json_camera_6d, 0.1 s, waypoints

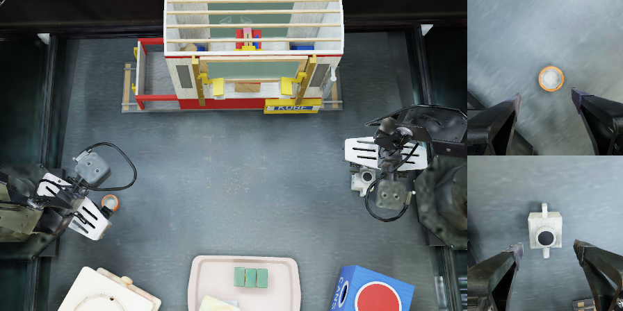R 279 34 933, -3 43 90, -99 -12 3, 54. L -279 98 922, 21 0 98, 79 59 -16, 58. Camera 976, 0 -26 -96
{"right": {"position": [0.279, 0.034, 0.933], "rotation": [-0.123, 0.894, -0.430, -0.992, -0.123, 0.028], "gripper": 0.054}, "left": {"position": [-0.279, 0.098, 0.922], "rotation": [0.581, -0.804, -0.128, 0.787, 0.595, -0.164], "gripper": 0.058}}

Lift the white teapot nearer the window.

{"right": {"position": [0.284, 0.043, 0.947], "rotation": [-0.116, 0.897, -0.427, -0.993, -0.114, 0.031], "gripper": 0.055}, "left": {"position": [-0.277, 0.100, 0.923], "rotation": [0.584, -0.802, -0.125, 0.786, 0.597, -0.160], "gripper": 0.050}}
